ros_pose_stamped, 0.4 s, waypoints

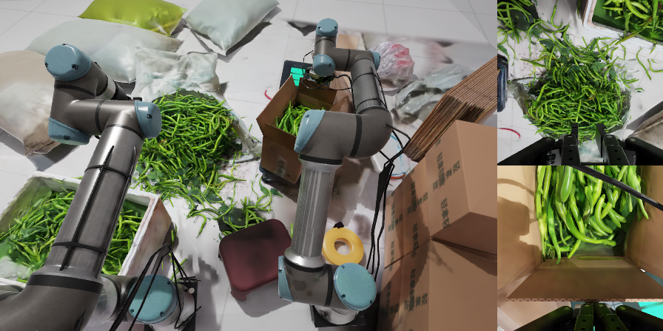R 860 -351 408, 21 -15 -97, 56 83 0, 1. L 503 359 621, 45 0 -89, 0 100 0, 25. Camera -136 21 1228, 57 -3 -82, -5 -100 0
right_pose: {position: {x: 0.8601, y: -0.3514, z: 0.4080}, orientation: {x: 0.292, y: 0.948, z: -0.040, w: 0.123}}
right_gripper: {position: 0.0008}
left_pose: {position: {x: 0.5035, y: 0.3586, z: 0.6207}, orientation: {x: 0.000, y: 0.973, z: -0.001, w: 0.232}}
left_gripper: {position: 0.0249}

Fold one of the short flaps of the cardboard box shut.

right_pose: {position: {x: 0.8323, y: -0.3305, z: 0.3971}, orientation: {x: 0.292, y: 0.947, z: -0.039, w: 0.124}}
right_gripper: {position: 0.0003}
left_pose: {position: {x: 0.5036, y: 0.3589, z: 0.6205}, orientation: {x: 0.000, y: 0.973, z: -0.001, w: 0.233}}
left_gripper: {position: 0.0242}
